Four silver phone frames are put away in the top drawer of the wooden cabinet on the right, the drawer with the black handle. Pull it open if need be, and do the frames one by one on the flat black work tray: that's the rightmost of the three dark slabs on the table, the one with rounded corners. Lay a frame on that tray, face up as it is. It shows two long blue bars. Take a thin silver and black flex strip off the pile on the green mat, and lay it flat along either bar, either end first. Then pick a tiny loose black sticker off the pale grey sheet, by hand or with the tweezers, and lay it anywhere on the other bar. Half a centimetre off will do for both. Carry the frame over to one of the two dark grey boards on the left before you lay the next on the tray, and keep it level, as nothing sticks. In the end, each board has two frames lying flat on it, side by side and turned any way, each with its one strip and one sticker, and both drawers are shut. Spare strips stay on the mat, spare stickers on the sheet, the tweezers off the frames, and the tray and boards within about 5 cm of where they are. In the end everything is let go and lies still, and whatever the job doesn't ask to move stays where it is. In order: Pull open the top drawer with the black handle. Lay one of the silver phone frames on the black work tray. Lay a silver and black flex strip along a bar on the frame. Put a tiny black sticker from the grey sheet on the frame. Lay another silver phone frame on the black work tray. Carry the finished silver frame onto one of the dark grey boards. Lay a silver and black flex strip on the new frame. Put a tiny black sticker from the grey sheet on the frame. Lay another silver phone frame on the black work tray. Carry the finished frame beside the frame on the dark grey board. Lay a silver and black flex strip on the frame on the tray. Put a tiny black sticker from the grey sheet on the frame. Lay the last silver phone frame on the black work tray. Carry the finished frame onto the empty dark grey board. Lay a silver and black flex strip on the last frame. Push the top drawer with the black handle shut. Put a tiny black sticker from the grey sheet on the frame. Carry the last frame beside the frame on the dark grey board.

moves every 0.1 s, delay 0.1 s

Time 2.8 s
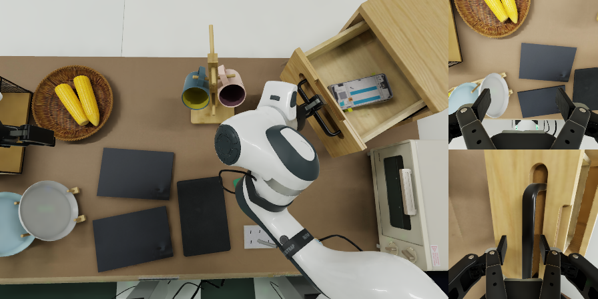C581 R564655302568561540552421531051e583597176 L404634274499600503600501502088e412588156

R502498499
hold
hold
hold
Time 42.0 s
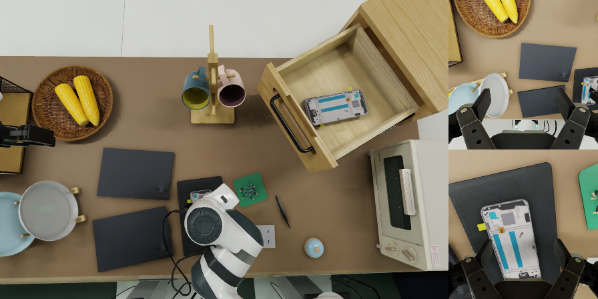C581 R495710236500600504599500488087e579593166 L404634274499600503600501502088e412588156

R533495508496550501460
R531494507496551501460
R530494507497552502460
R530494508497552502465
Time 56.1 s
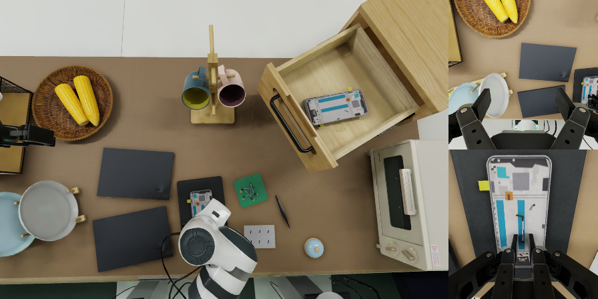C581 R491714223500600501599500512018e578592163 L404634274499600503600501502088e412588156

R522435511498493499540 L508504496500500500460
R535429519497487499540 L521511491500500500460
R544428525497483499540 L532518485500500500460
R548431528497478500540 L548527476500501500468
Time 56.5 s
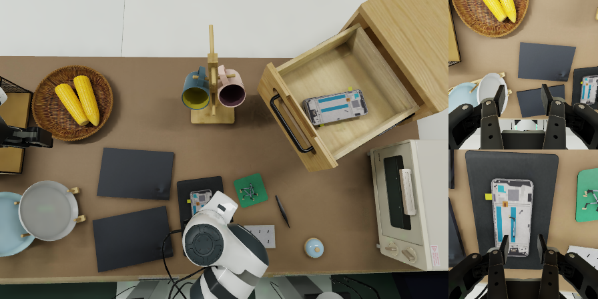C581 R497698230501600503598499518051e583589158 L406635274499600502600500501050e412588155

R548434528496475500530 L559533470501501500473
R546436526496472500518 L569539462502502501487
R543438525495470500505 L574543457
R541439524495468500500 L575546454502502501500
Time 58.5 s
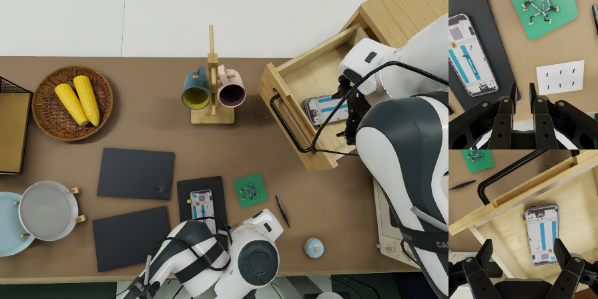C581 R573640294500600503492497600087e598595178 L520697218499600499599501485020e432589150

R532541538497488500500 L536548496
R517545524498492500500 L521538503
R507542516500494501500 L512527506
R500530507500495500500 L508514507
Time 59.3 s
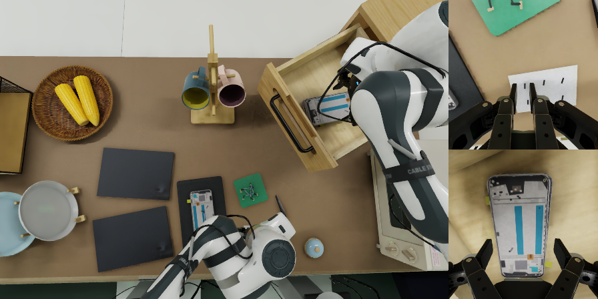C581 R585661308500600500482500598087e601603190 L530714215499600498599501484020e441594159

R497495495501496500500 L503500505
R497495495500496500500 L503501504
R498495495500496500500 L503501502
R498495495 L502501501
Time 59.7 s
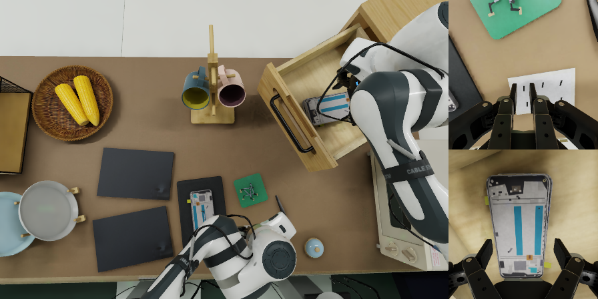C581 R585661308500600500480500598087e601603189 L531713216499600500599501485020e441594160

R498496495
R498498496
R498500497
R498501499
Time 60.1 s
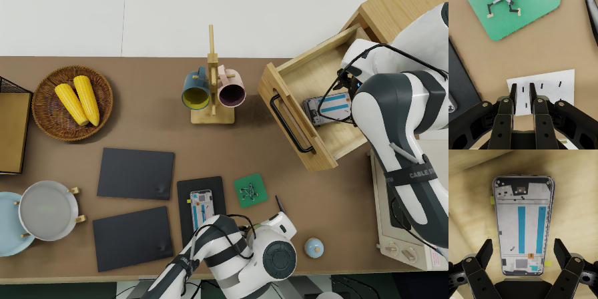C581 R585659307500600500478500598087e601602188 L531714216499600500599501485020e441595160

hold
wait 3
L499501496
L498501493
L498506491500501500500
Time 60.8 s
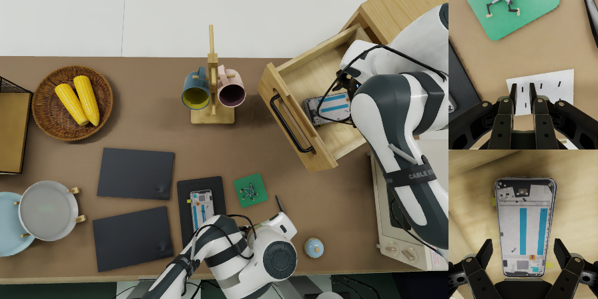C581 R584660306500600500478500598087e601602188 L531714216499600500599501484020e441595160

L496511490
L495513491
L495514494
L495510496
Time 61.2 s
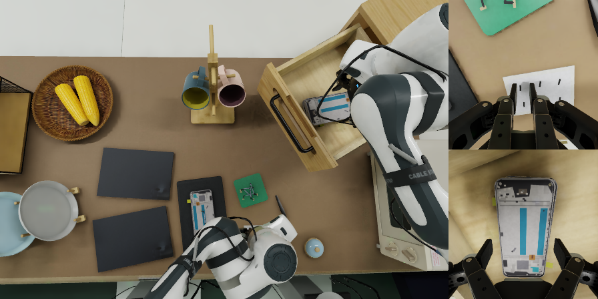C581 R584660306500600500478500598087e601602188 L532716214499600500599501484020e442595160

L495508497
L496506498
L496505498
L495505497
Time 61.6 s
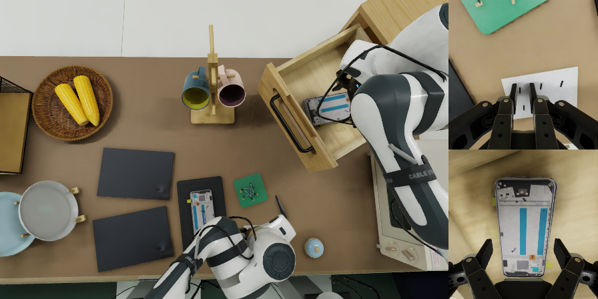C581 R584660306500600500478500598087e601602188 L532718214499600500599500484020e442595161

L495505497
L494505497
L493505496
L493505496
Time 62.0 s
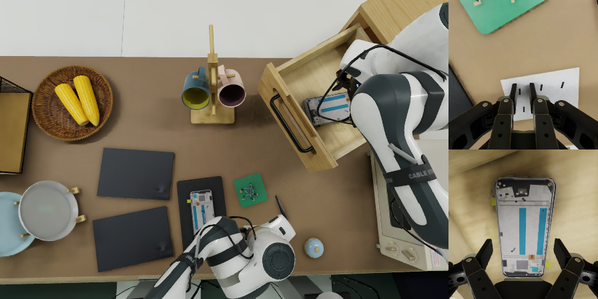C581 R584660306500600500478500598087e601602188 L532719214499600500599500484020e442596161

L493505496
L493505496
L493505496
L493505496
L493505496
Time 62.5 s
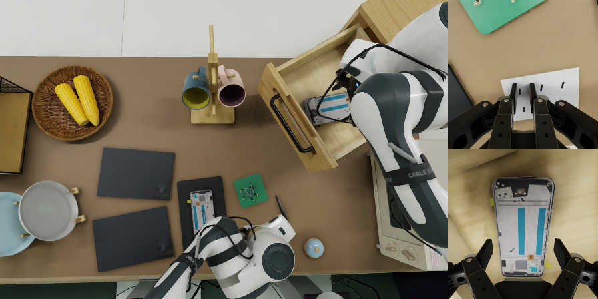C581 R584660307500600500478500598087e601602188 L532719214500600500599500484020e442596161

L493505496
L493505496
L493505496
L493505496
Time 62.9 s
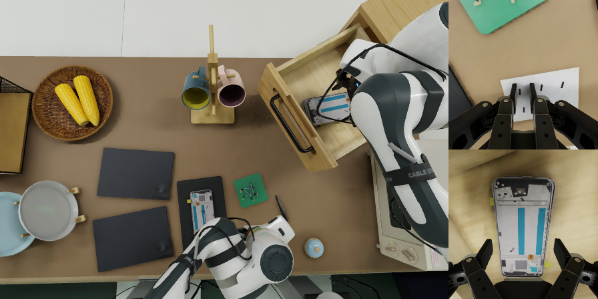C581 R584660307500600500478500598087e601602188 L532719214501600501599499484020e442595160

L493505496
L493505496
L493505496
L493505496
L493505496
R500501499 L493503496
R500503500 L494501497
R500506501 L494501497499500501480
R500509501500501500500 L494501497499500501480
R500510501 L494502497499500501481
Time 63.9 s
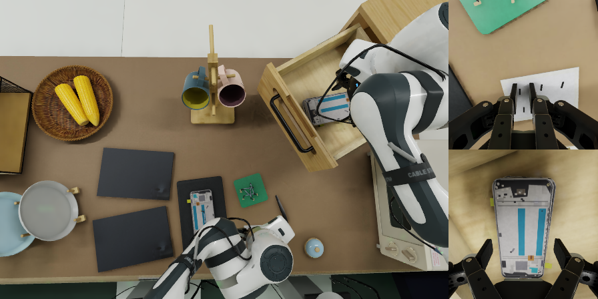C581 R584660307500600500478500598087e601602189 L532719214501600501599499484011e442595160

R500510501 L494502497
R500508501 L494496497
R500507500 L494491497
R500506501 L494478497
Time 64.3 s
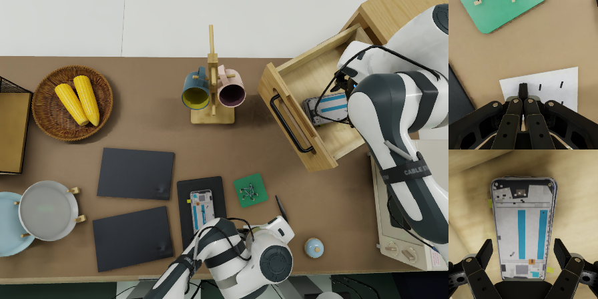C581 R584662306500600499479501598087e601603189 L531719214501600501599499483001e442595160

R500506501 L493465498499498501499
R500504501 L483462501499497501499
R500504502 L473462503498495500499
R500503502 L454470506498491500499
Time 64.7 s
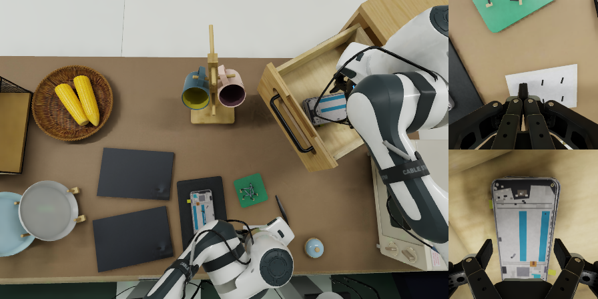C581 R584663306500600498479502598087e601603189 L529714214500600502599501485001e439593157

R500502502 L439479507498489500499
R501502501 L423484508498487499499
L414486509498485499499
R501498498 L417487509499486498499
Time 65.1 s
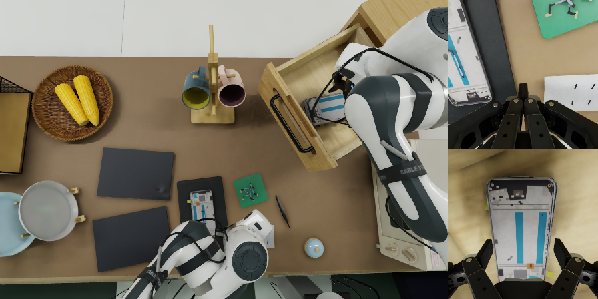C581 R584664307500600500479500598087e601602189 L512711218498600500600502498001e432589151

R501497498 L423487508500488497499
R501498498 L442496505501492496499
L458505503501495496499
L478509500501498496499
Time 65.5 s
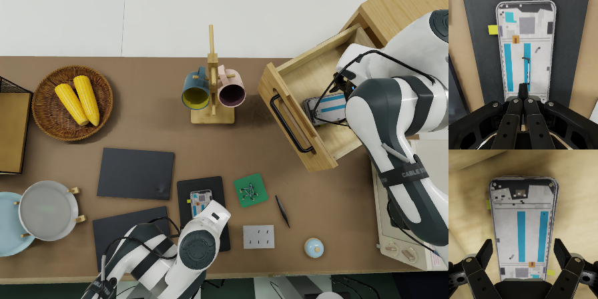C581 R584664307500600500479500598087e601601188 L488711221497600500599503511001e424586143

L492510500500500497499
L502504500500501497499
L506498503500502497499
L508495504500502496499
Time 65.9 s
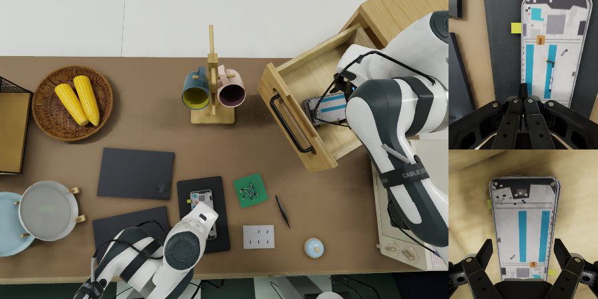C581 R584664306500600500479500598087e601601188 L482715220497600500599503513001e423585142

L508494505500502497499
L508494505500501497499
L508494504500501497499
L507494504500501497499
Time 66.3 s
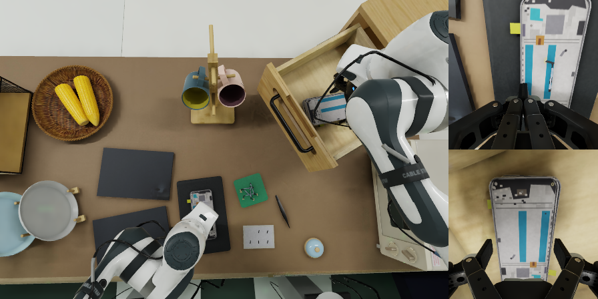C581 R584664306500600500479500598087e601601188 L482715220498600500599502513001e423585142

L506495504
L504495503
L502497502
L501498500
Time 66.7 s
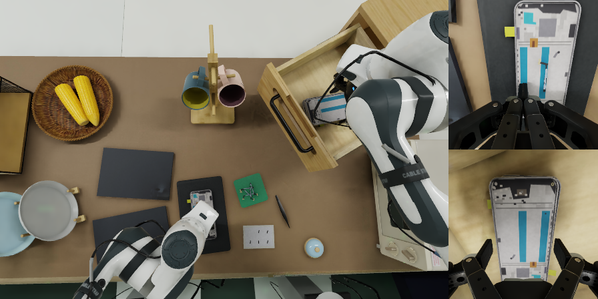C581 R584664306500600500479500598087e601601188 L484714221500600500599500512001e423585142

hold
hold
hold
hold
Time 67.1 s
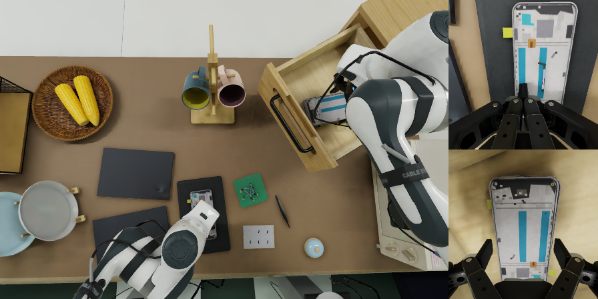C581 R584664306500600500479500598087e601601188 L484714222500600501599500512001e423585141

hold
L499502499
L500503499
L500504499
L500505499
L500506499
L500506499
L500506499
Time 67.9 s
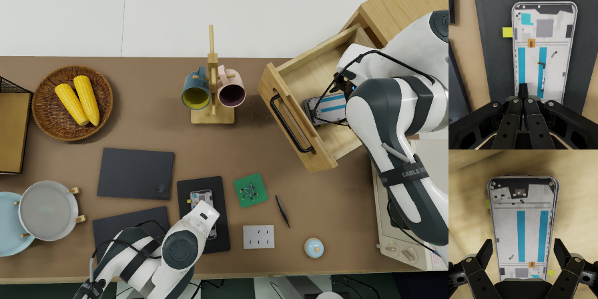C581 R584664307500600500479500598087e601601188 L484714221500600500599500512001e423586142

L499506499
L499506500
L500505500
L500504500
L500502501
hold
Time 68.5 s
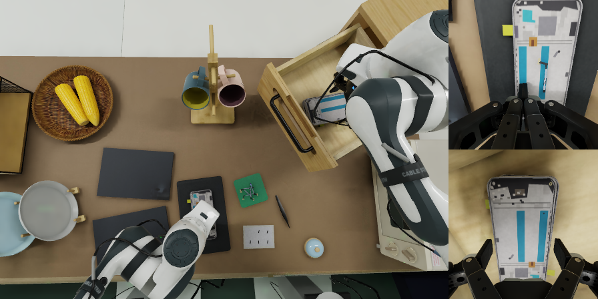C581 R584664307500600500479499598087e601602188 L484716221500600499599500512001e423586142

hold
L500500501500500500517
L500500501500500500517
L500498501500500500516
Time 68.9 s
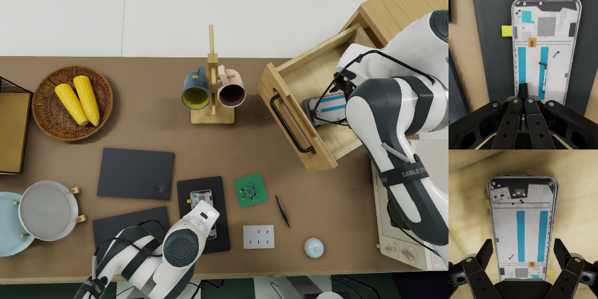C581 R584664307500600500479499598087e601602188 L484716221500600500599500512008e423586143

L500495501
L503494504500500500540
L505492506500500500540
L509493510500500500540
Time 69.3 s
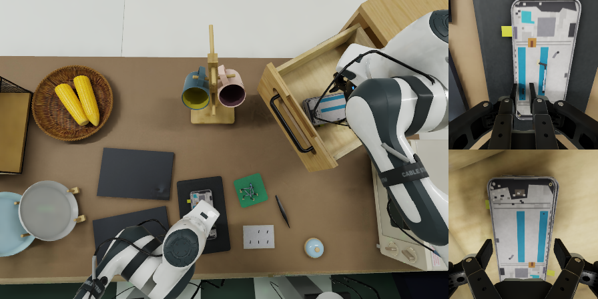C581 R584664307500600500479499598087e601602188 L484715221500600500599500512026e423586143

L511494513500500501540
L512497514499500501540
L513500515499500502528
L511501513498500502515
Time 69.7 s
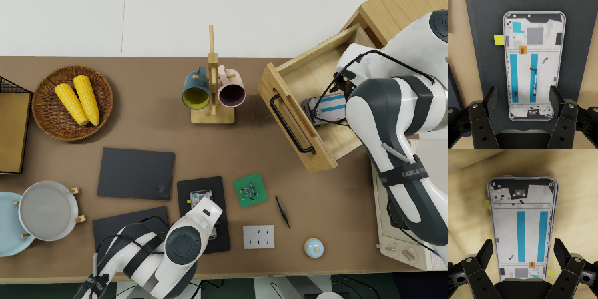C581 R584664307500600500479499598087e601602188 L487714224502600501599498512080e424586144

L509501512
L505500508499500503500
L501499505499500503500
L499498503499500503500
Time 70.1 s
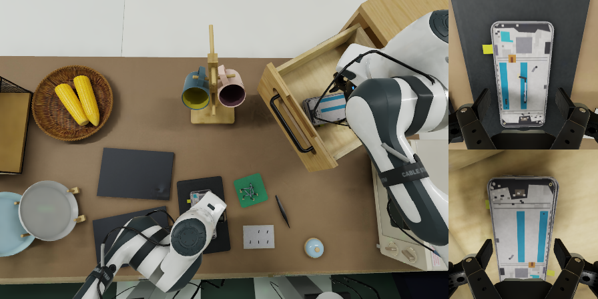C581 R584664307500600500479499598087e601602188 L490715227502600501599497512087e426587148

L498497502499501503500
L498497502499501503500
L498497501499501503500
L498498501499500503500
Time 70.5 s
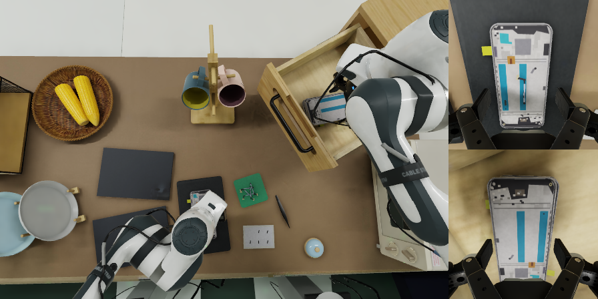C581 R584664307500600500479499598087e601602188 L490715228502600501599498512087e426587148

hold
hold
hold
hold
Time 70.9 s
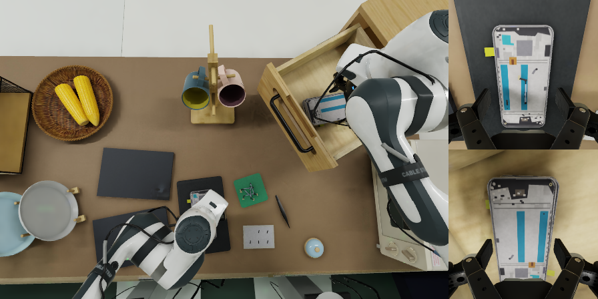C581 R584664307500600500479500598087e601602188 L490714228500600500599500512087e426587149

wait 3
L501505500
L501510500
L501513500
L502514501
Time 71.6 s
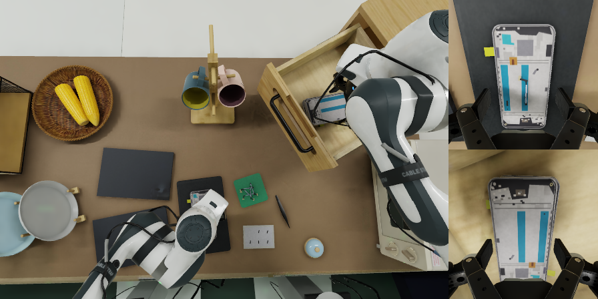C581 R584664307500600500479500598087e601602188 L489715228499600499599501512087e427587150

L503513502
L504510503
R500499500500500500483 L504508503502500498500
R500499500500500500483 L504507503502500498500
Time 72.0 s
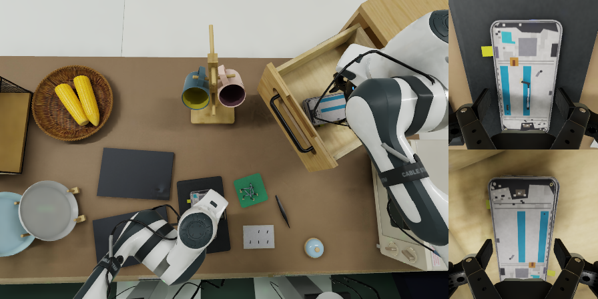C581 R584664307500600500479500598087e601602188 L489718227498600498599503512087e427588152

R500499501500500500484 L503505503502500498500
R500499501500500500495 L503505503503500498500
R500499501500500500495 L503504504503500497500
R500499501500500500495 L503503503503500497500
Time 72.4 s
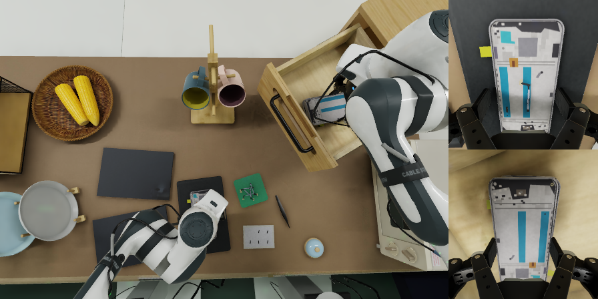C581 R584664306500600500479500598075e601602188 L489719227498600497599503512087e428588152

R500494501500500500485 L503503503502500498500
R500490501 L502503502502500498500
R501476502 L502503502502500498495
R502464503 L502503501502500498495
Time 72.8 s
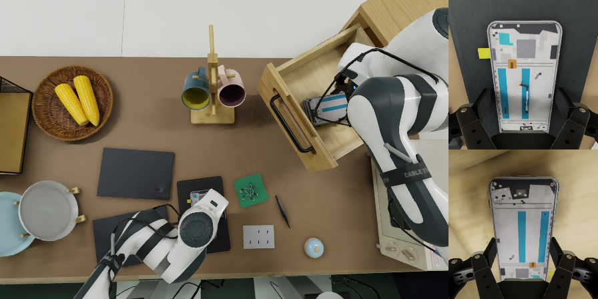C581 R584662306500600500479500598075e601602188 L489720228498600498599502512087e428588153

R502447504502500501490 L500502500501500499489
R503435506504500501490 L499501499501500499494
R495435500506501501490 L499500499501500500489
R487439495507501501490 L499500499500500500495
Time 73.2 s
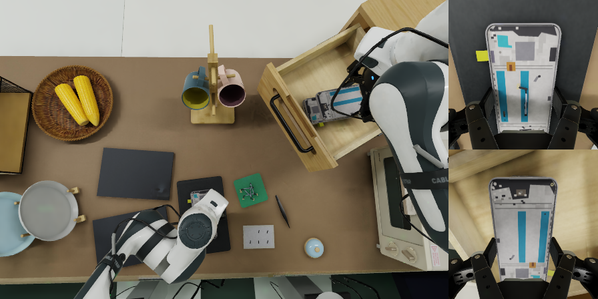C581 R585646306499600502479498598075e601602189 L490720228500600499599500512077e428589153

R469457481501505500490 L498500499500500500495
R456472467496510499490 L498500499500500500495
R441486456495517499490 L498496499500500500484
R434494451497522499490 L498492499
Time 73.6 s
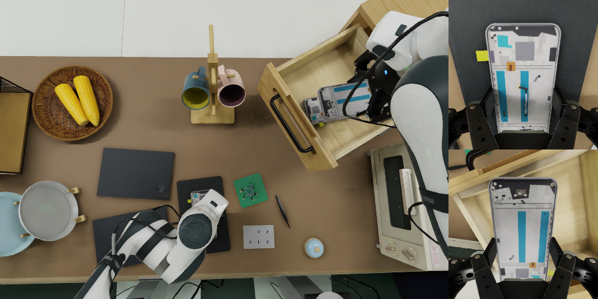C581 R577632300498600503483497598075e598601187 L490720228500600500599500512076e428588153

R433499445498527499490 L497480499
R436501440499530499490 L497469499
R440506440500532499490 L486459504
R443511442502534499490 L476454507
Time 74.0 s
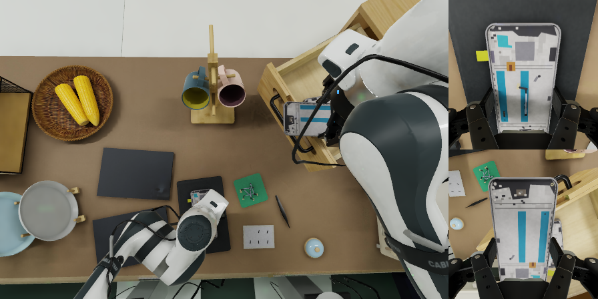C581 R555631285499600499506501600075e593597180 L490717229500600501599500512076e427588151

R446521445502535499490 L458462516498502500490
R448529447502536499490 L446472523497504500490
R452538450502537500490 L432483529496506499490
R455544453503537500490 L424491531496507499490
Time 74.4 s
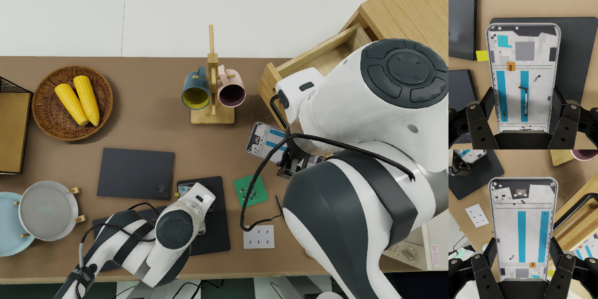C581 R536635270500600498538502593075e591591169 L478708235499600503599501511076e423586146

R459551456503537500490 L420494533496508499490
R462555458503537500490 L419494533496509499490
R463559459503537500490 L421493534496509499490
R464560460503537500490 L422493536497510499490
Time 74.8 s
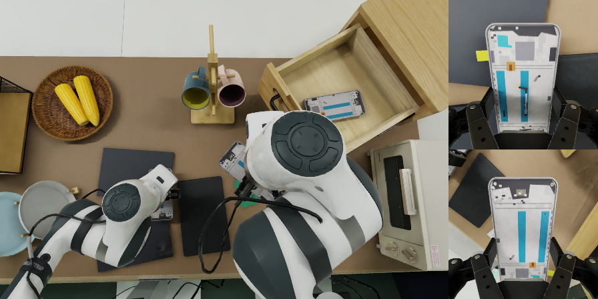C581 R521649257501600498567501574075e589588162 L452708247499600503600501505076e418586147

R464561460503536500490 L427493537497509499490
R463561460504535501490 L431494538496508499490
R462561460504533501490 L442501535496507499490
R461562460504531501490 L452508532496506499490
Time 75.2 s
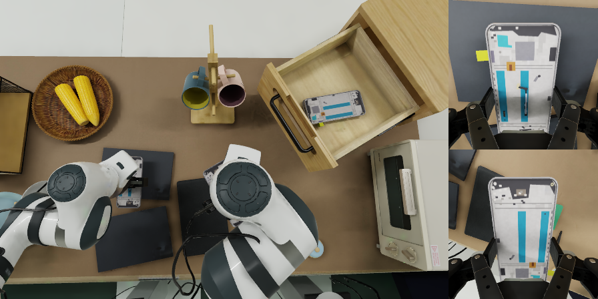C581 R508667245501600498588500547075e587588159 L428707257499600504600501498076e415586150

R461564461503529500490 L469519524495505499490
R459568462503526500490 L483527518496503499490
R466571471503520500490 L495525513497502499490
R474574480504514500490 L501520512498502498490
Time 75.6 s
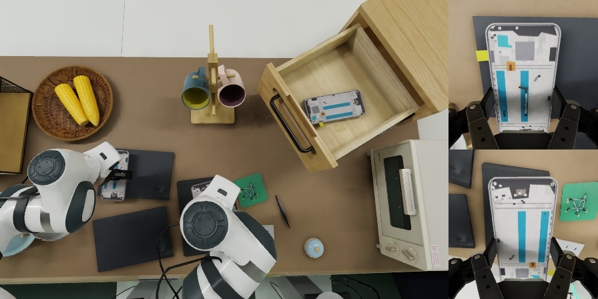C581 R494685232500600497598500522075e583589159 L417712262498600501600502495076e414588157

R486566491504509499490 L502510510499502498490
R495558498504505499490 L502502510
R499545502504503500490 L502497509
R501535504504502500490 L502496509
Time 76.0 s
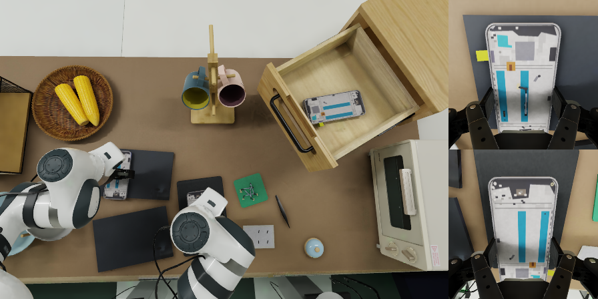C581 R489705227501600497599500514075e578593164 L416717262498600500600502494076e415590161

R502526504505502500490 L502496509
R503521503505502500490 L502497508
R503514503505502500490 L502498506
R504509502504502499490 L501499504
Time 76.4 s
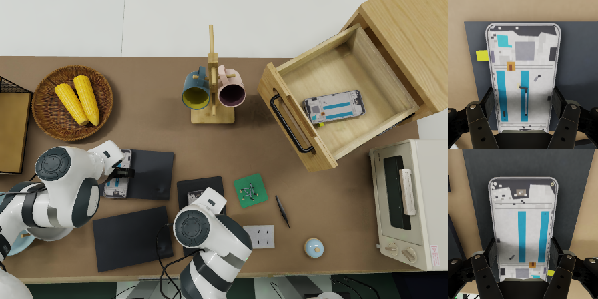C581 R488713227500600497599500514075e576595167 L417716264499600502600501493076e415590161

R504505503504501499490 L500500501
R503504503505501499490
R503504503505501499490 L500500497
R503504503504501500490 L500499497
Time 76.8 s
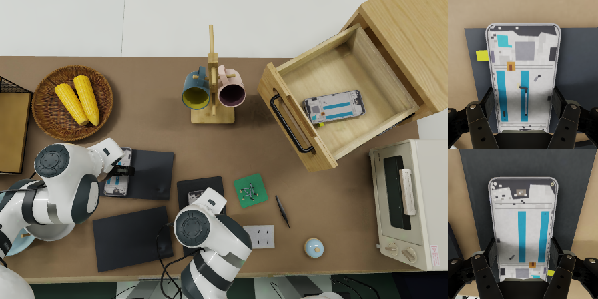C581 R488713228500600497599500514075e575595167 L417716265500600501600500493076e415590162

R503503501503501500490 L500499497
R503502501 L500499498
R503500500
R502498500
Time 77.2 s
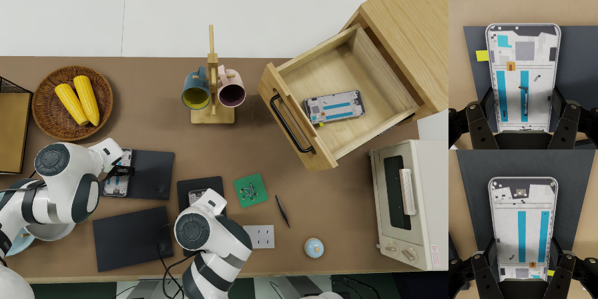C581 R489715228501600500599500513075e575595167 L417717265500600500600500493076e415590163

R502497499
R502497499
R502497499
R501498499
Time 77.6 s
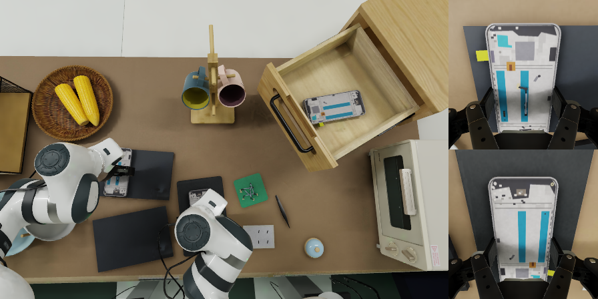C581 R489715228500600500599499513076e575595167 L417717265500600500600500493076e415590163

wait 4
L500500499
L500501499
L500503500
L500505500
R499503500 L500506501
R499505500 L500507501
R498508501 L500509501
R498511501 L500510501
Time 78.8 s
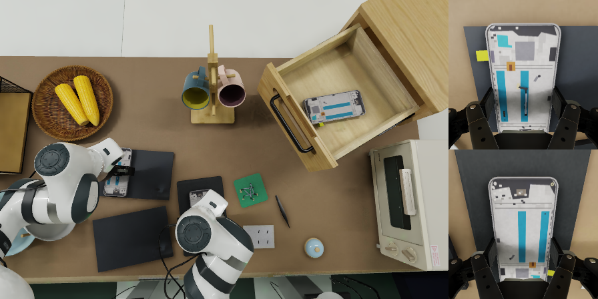C581 R489714228501600500599499513076e576595166 L417716265500600500600500493076e415590162

R497512502 L500510501
R497512502 L500510501
R497511502 L500509501500500500514
R497510502 L500508502500500500512
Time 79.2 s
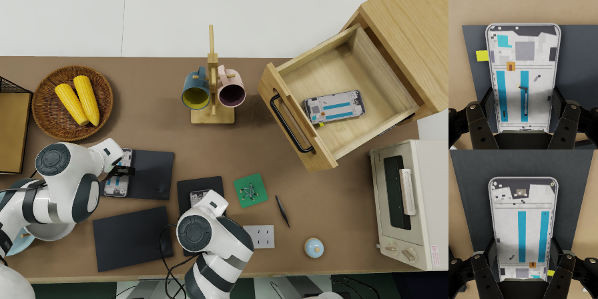C581 R490717228501600500599499513076e575595167 L417717264500600499600500493076e415590163

R497508502 L500508502500500500512
R497507502 L500507502500500500505
R497506502 L500502502
R497505503 L500495503
